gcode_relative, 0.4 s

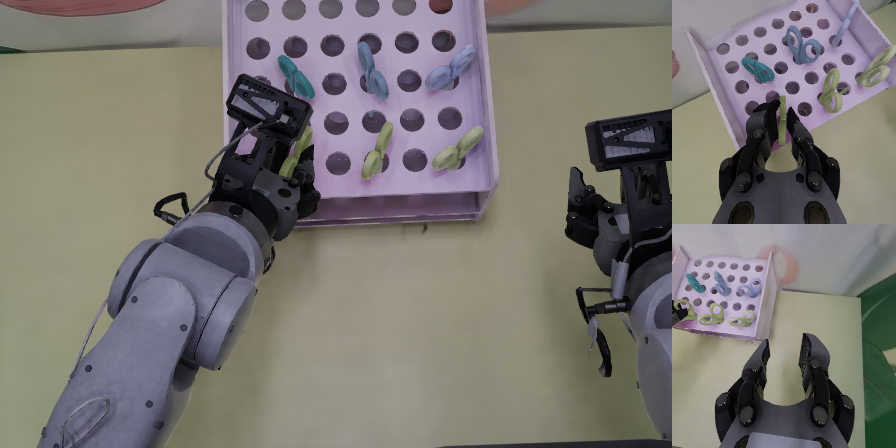R 447 -189 233, 80 14 -59, 17 -99 0, 42. L 496 84 148, 73 -33 -60, -42 -91 0, 8. Camera 186 46 1037, 26 0 -97, 0 -100 0

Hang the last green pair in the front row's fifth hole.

T1 G91 G1 X0.0 Y0.0 Z0.0 A0.0 B0.0 C0.0 S42.1
T2 G91 G1 X0.3 Y-0.6 Z0.0 A0.0 B0.0 C0.0 S0.0
